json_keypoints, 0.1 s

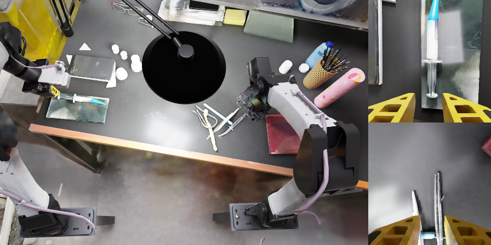R 343 -283 61, 16 -6 -99, -78 -62 -9, 21. L 405 341 94, 2 -37 -93, -99 10 -7, 24. Camera 1 -1 873, 34 -7 -94, -3 -100 7
{"right": {"points": [324.3, -275.8, 179.7, 359.3, -270.2, 63.2, 327.1, -295.9, 59.6]}, "left": {"points": [401.7, 385.4, 205.3, 382.9, 343.3, 92.4, 426.2, 338.7, 95.3]}}

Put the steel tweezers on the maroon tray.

{"right": {"points": [316.9, -268.0, 157.5, 341.2, -254.3, 39.0, 310.1, -281.0, 36.6]}, "left": {"points": [401.7, 385.3, 205.4, 383.3, 343.3, 92.5, 425.9, 338.8, 95.4]}}
